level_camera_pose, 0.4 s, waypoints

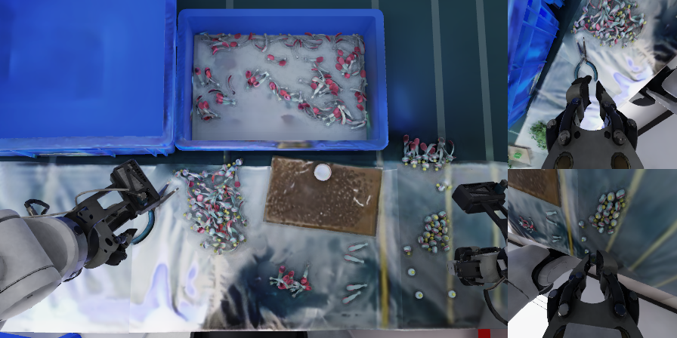R 318 829 -25, -35 94 -3, 93 35 13, 10. L -195 791 33, 28 94 20, 59 -1 -80, 7. Camera 898, 0 99 16, 100 0 0
R579707244465594497593535513010 L451698258528594520559499420007

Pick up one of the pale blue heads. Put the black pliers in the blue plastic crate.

R582702248437578498578563505000 L451705257527594521560500420020
